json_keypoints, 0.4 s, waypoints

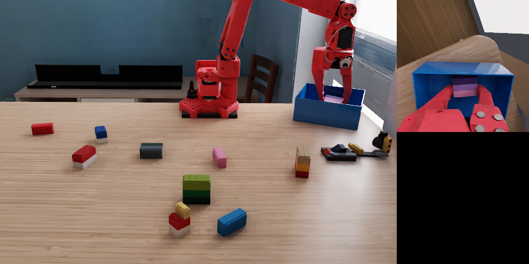R -10 226 31, 0 1 -100, 39 92 1, 31. Camera 652 -14 245, -92 -1 -40, -1 100 0
{"arm": {"points": [-10.0, 224.4, 150.6, -20.3, 202.3, 30.4, -0.3, 249.5, 30.9]}}

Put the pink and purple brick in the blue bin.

{"arm": {"points": [-9.9, 223.6, 152.5, -23.7, 192.9, 32.2, 3.5, 257.1, 32.9]}}
